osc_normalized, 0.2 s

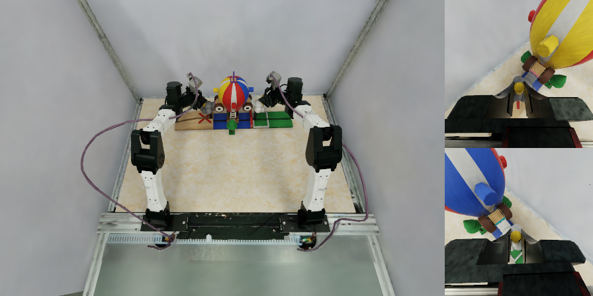R 576 -152 185, 65 69 -31, 73 -69 1, 20. L 571 140 185, 65 -70 -30, -73 -68 2, 20. Camera -156 12 972, 49 4 -87, 1 -100 -4

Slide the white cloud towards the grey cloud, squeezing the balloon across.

[0.000, 0.021, 0.000, 0.000, 0.000, 0.000, 0.71, -0.004, 0.017, 0.000, -0.001, -0.001, 0.006, 0.70]
